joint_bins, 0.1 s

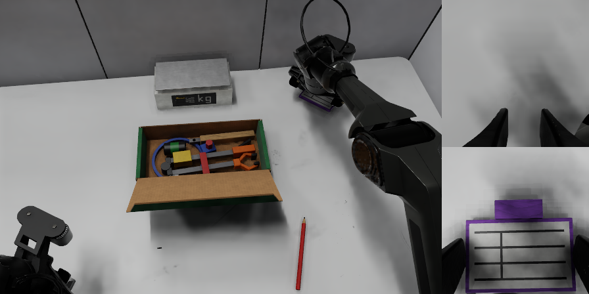R joints 7 146 -126 -26 59 61, 564 -309 25, 33 -34 -88, -68 -73 3, 83. L joints -13 67 -20 -5 35 16, 171 235 72, 19 -12 -97, -51 -86 1, 24. Camera 12 -8 677, 54 -6 -84, -10 -99 0

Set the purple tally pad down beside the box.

128 108 168 130 105 111 183 128 128 128 128 128 128 63
